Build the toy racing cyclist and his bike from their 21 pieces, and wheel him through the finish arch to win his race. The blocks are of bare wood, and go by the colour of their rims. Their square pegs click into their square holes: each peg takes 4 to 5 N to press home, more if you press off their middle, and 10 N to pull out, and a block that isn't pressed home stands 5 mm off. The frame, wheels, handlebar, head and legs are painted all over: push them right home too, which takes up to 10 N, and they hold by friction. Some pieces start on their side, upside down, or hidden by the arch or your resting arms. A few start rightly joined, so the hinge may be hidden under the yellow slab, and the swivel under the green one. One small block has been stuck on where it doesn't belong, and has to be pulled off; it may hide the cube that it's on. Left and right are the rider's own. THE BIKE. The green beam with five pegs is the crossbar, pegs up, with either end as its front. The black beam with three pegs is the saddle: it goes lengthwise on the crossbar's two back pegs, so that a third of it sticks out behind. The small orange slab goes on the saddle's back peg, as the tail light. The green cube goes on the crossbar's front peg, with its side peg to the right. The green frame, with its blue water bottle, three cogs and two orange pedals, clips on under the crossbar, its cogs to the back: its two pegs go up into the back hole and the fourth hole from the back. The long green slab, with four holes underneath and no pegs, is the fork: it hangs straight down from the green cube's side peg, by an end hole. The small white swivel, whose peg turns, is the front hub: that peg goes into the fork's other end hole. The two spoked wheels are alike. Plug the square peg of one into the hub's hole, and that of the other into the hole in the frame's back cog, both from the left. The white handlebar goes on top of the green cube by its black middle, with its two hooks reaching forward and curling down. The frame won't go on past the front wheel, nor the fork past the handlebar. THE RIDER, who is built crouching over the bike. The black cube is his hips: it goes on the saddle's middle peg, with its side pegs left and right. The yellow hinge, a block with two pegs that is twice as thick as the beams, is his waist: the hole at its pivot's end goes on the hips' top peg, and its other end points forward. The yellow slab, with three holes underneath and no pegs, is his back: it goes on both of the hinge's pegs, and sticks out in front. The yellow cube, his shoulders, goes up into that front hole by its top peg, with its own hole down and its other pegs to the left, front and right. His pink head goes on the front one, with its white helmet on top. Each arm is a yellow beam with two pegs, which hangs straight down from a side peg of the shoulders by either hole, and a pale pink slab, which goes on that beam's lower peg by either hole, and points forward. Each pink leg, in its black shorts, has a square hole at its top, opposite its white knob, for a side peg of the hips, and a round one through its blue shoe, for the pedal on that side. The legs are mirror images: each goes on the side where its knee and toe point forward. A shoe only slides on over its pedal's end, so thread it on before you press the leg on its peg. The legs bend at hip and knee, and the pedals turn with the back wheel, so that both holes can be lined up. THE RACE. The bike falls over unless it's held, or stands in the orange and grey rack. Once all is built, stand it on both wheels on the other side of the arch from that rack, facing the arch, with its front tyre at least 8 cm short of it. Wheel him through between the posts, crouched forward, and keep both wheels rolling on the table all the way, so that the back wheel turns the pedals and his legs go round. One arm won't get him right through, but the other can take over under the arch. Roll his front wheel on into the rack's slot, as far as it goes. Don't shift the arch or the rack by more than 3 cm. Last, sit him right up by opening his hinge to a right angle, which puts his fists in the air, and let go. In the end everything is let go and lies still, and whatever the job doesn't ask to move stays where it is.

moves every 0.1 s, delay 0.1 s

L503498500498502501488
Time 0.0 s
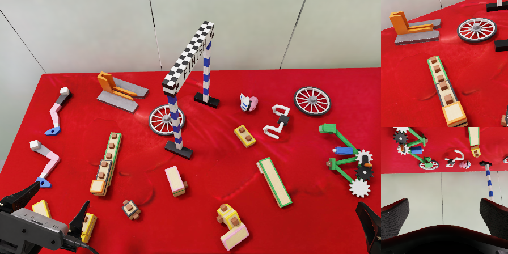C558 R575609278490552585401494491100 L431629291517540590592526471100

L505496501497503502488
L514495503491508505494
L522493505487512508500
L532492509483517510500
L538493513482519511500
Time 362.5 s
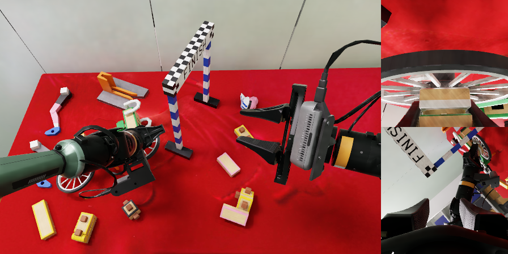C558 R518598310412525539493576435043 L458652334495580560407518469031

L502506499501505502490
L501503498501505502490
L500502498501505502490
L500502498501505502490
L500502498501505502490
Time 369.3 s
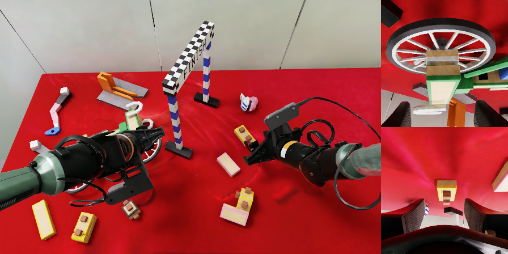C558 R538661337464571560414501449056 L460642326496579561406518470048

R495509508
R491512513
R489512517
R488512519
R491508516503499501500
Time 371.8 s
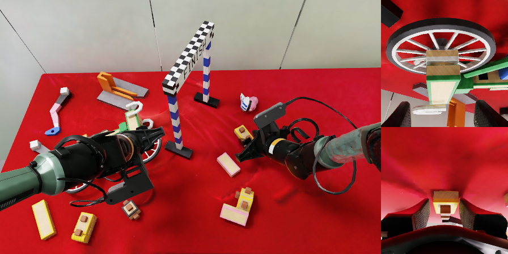C558 R533669343464571560415501447036 L460642326496579561406518470048

R500500500500500500470
R500500500500500500471
R500500500500500500471
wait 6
R500496500 L504500497499497498507
R500493499 L507500493498493496507
R501483498 L516502482495483492500
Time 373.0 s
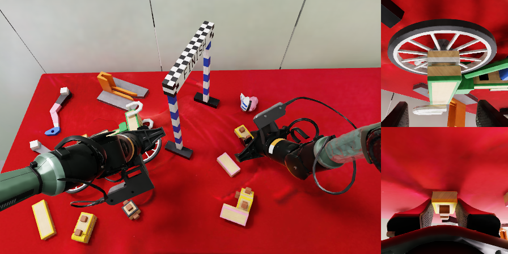C558 R533669343464571560415501447031 L460642326496579561407519469053

R502473498501500500490 L523503472492474488500
R501466502504499500490 L529504461490465486500
R500463506506499500490 L531505453488460485500
R499456516510498499490 L528504452489458485500
R497447525514497498490 L525503454490457484500
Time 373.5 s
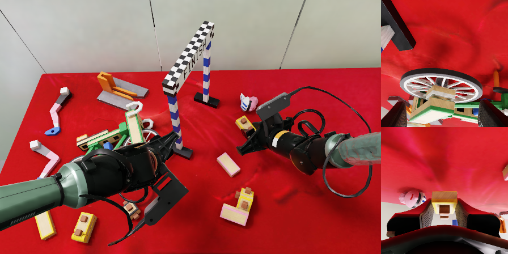C558 R533658345463567564415504447031 L472642313488586550429528435055

R497438529517496497490 L522501459491457484500
R498433529519496497490 L522500463491457484500
R499441523517497497490 L522499463491457485500
R500449518514498497490 L523499463491457486500
R503465511509499498490 L529500467491457486500
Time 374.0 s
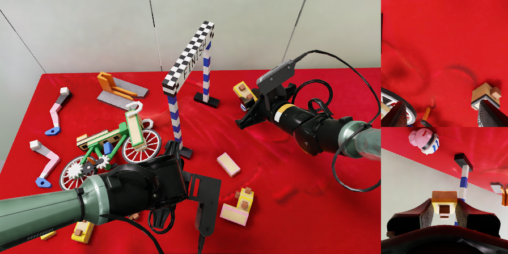C558 R530635356460552576419518445031 L482641298483593533485530406055

R503476507506500499490 L535501473492456487500
R504486503503501499490 L547505485493456487500
R504492502 L556509494494456487500
R504493501 L562514501494457487500
R503494501 L564518503494457487500
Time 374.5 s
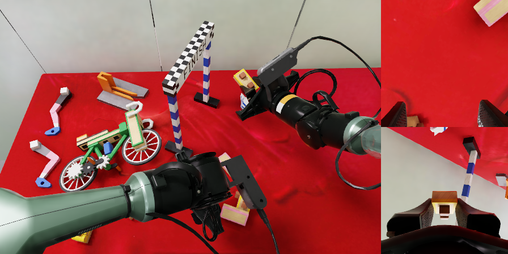C558 R530629359460547578420523445031 L502643292488598516552520417055

R503494500 L561521503494459488500
R503494500 L557522502494460489500
R503494501 L547520500494467491500
R503494500 L538517499494472493500
R503494500 L525512498495482495500
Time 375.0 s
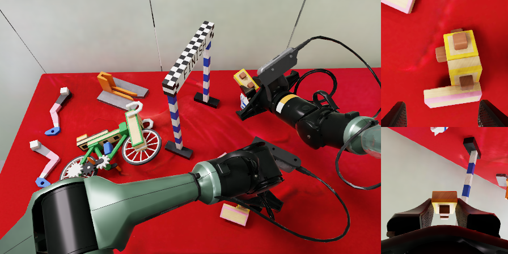C558 R530629359460547579420524445031 L522651296496600507586507450055

R503494500 L516507497496488497500
R503494501 L508503497498494498500
R503494500 L505501497498497499500
R502495500 L504501497
R502496500 L503501498
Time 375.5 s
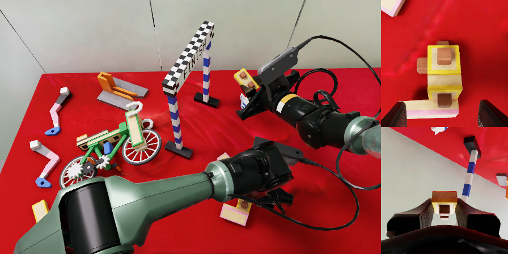C558 R530628359460547579420524445031 L527653296498600505593504462055

R502496500 L503501498
R502496500 L503501498
R502497501 L503501498
R502497501 L503501498
R502497500 L503501498
R502497500 L502501498
R502497501
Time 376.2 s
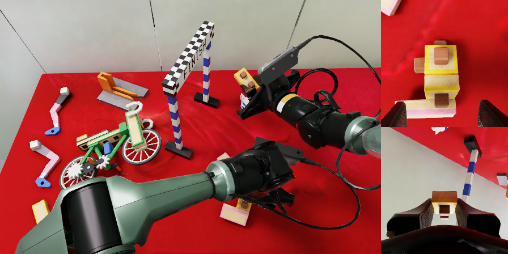C558 R531628359460547579420524445031 L527654295498600503593503463055

R502497501
R502497500
R502496501
R502497501
R502497500
R502497500
R502497500
R502497500
R502497500
R502497500
R501499501
R501499501
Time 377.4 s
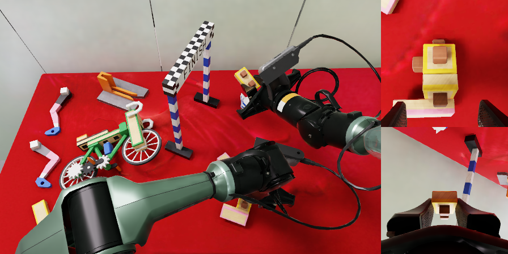C558 R531628359460547579420524446031 L527654295498600503593503463055

hold
L500502500
L500504499
L500510499
L499516499500500502500
L499522499
L499525500
L500524500
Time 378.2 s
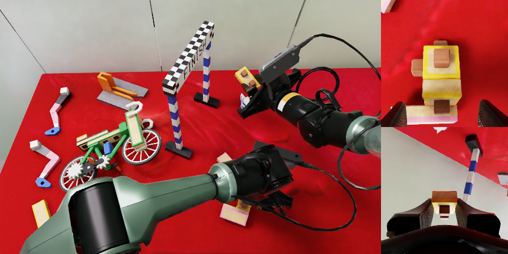C558 R531627359461547579419524446031 L527658295497600502593504463055

L500523500
L500517500
L500513500
L500507501
L499504501
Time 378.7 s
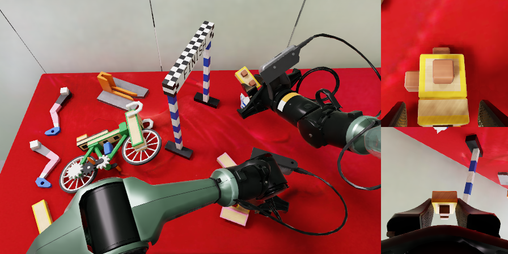C558 R531627359461547579419524446031 L527665295497600502593504463055

L499503500
L499503500
L499503500
L499502500
L499502501
L499503501
L499502500
L499502500
L499502501
L499502501
L499502500
L499502501
L499502501
L499502501
L499502500
L499502501
L499502500
L499502500
L499502500
L499502501
L499502500
hold
L499501501500501500460
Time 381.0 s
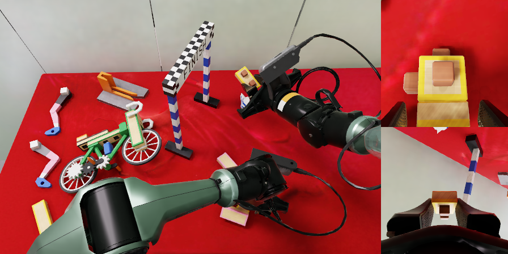C558 R531627359461547579419524446031 L527666294497600502593504463055

L499501501500501500460
L499501501500501500460
L499501501500500501471
L499500501500500500471
L499500501500501500471
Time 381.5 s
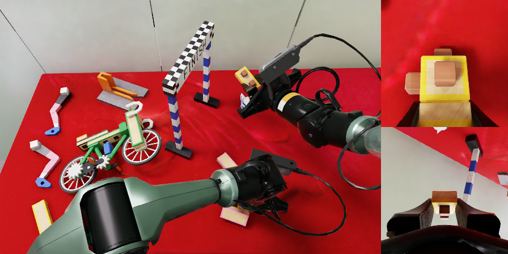C558 R531627359461547579419524446031 L527666294497600502593504463031

hold
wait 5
L500497500
L500493499
L500483499
L499473499
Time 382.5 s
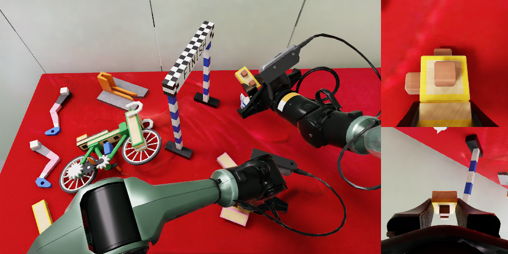C558 R531627359461547579419524446031 L527666294497600502592504462031

R501499500498502502490 L498467499499505498490
R501498499496504505490 L498464498499509497490
R502496496491509512490 L495465494498517495490
R502495493486514519490 L491467491497523494490
R500493488481518525490 L486467488497529492490
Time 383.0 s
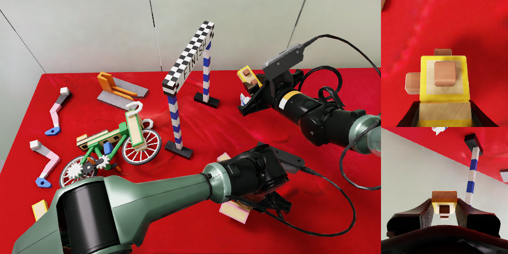C558 R532626359463549579415515450031 L526655293500600501586501450031

R497492483479519528490 L485465487497533490490
R495492478477520529490 L486464487499534487490
R494492475476520529490 L486464486501535485490
R493493473475521529490 L486465486503535484490
R493493471475521528490 L485466486505534484490
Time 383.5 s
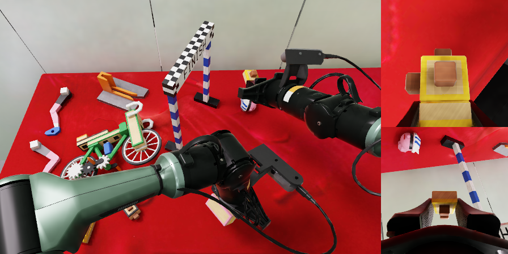C558 R532621352464558573407468480031 L518642287512599495554489416031

R492493469475521527490 L484464491508531482490
R490493468476520526490 L483462495510528480490
R486492465475520528490 L480456507514522476490
R483491463474519529490 L477450517517516473490
R479489460473518529490 L472446525521510472490
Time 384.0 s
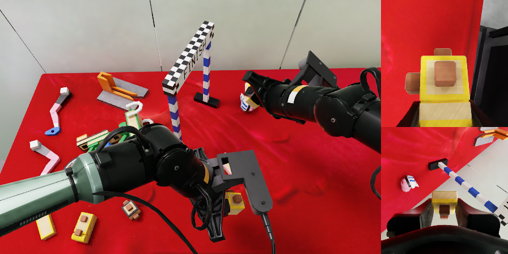C558 R529616340461567563427436524031 L509627284535593498512493401031

R476488457472516529490 L469444528525506472490
R473485453470514528490 L466448526527503475490
R472483450469513528490 L465452524529501478490
R470480446468511527490 L470461519526499484490
R470478444468509526490 L475468515522497488490
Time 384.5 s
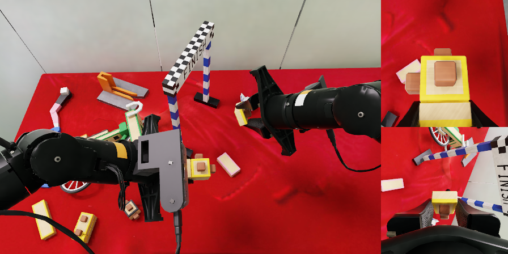C558 R519607320444570544469433568031 L492606295566570527507530405031

R473478447470506522490 L484478510514497492490
R475479451473504519490 L490485506508498494490
R478484462479502513490 L496491503504498496490
R479489471484501509490 L499493502502499497490
R480495481490500505490 L500493501
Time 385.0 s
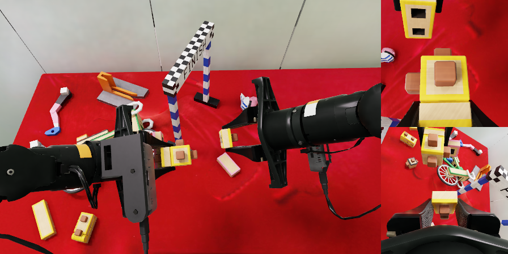C558 R510599303430567525489455589031 L488602297569563537510542410031

R480499488494500503490 L501494501
R484501493497499501490 L501494500
R488503498 L501494500
R493505501 L501494500
R496506502 L501494500
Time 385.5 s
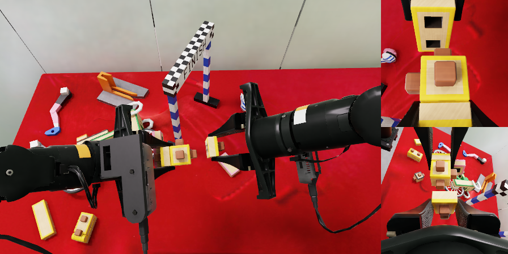C558 R505597300427565522490458590031 L488602297569562537510542410031

R497506502 L501494500
R497506502 L501495500
R497507502 L501494500
R498506502 L501495501
R498505501 L501496501
R499504501 L501495501
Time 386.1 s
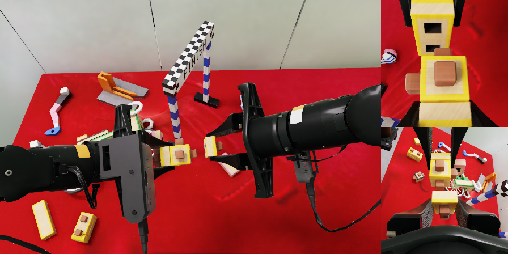C558 R505597300428565522490458590031 L488602297569562537510542410031

R499504501 L501496500
R499504501 L501496500
R499504501 L501496500
R499504501 L501496501
R499504500 L501496501
R499502500 L501496500
L501496501
L501496501
L501496501
L501496501
L501497501
L501497501
L501497501
L501497501
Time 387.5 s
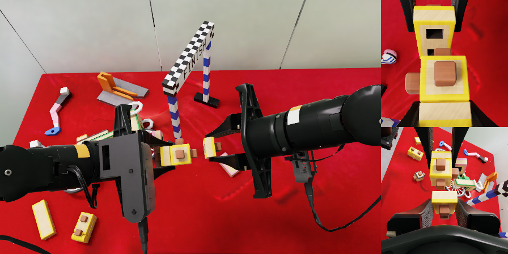C558 R505598300428566522489459590031 L488601297570562537511542410031

L501497501
L501497501
L500497501
L500497501
L501497501
L501497501
L501497501
L500497501
L500497501
L500498501
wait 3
R498503498501501500490 L500499500
R497506497 L500500500
R496506497
R496503498
R496501498
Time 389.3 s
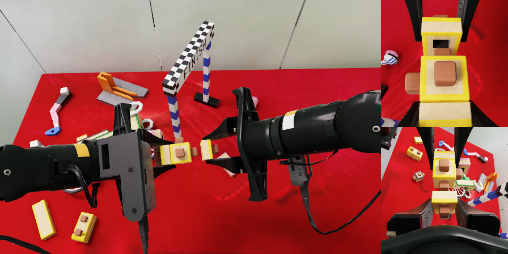C558 R503599299428566523490458590031 L488601297570561537512542410031

R496501499
R496501499
R496501500
R497500500
R497499501
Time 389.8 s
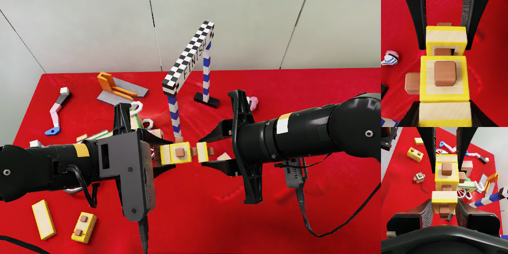C558 R501600299429566523490458590031 L488601297570561537512542410031

R497499501
R498498501
R498498500
R498498500
R498498500
R498498500
R498498500
R499498500
R499498500
R499498500
R499498500
R499498500
R499498500
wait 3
R499500499 L501499500
R498502499501499500490 L501497500
R498499500 L501499499
R498496502502500501490 L501501498499501501490
R497494502 L501503498
R496491502502500503490 L501505498
